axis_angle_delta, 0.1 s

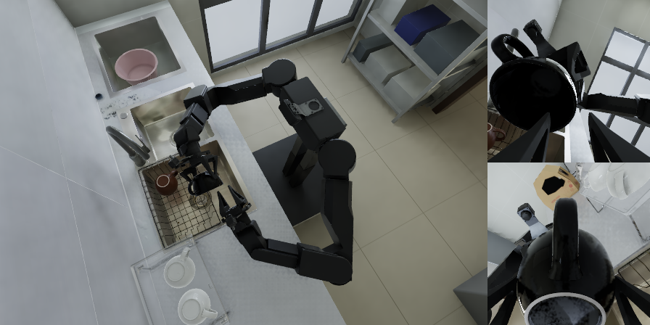R 569 66 431, 0 95 -31, 68 -23 -69, 99. L 523 128 421, 9 -96 27, -93 2 37, 40. Base. Camera 563 361 1221, -17 -35 -92, -90 44 0

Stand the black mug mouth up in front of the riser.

right position: 0.0 0.0 0.0; gripper: 5.8
left position: 0.0 -0.7 0.2; rotation: -0.05 -0.07 1.00 0.1; gripper: 4.0
base: 0.0 0.0 0.0
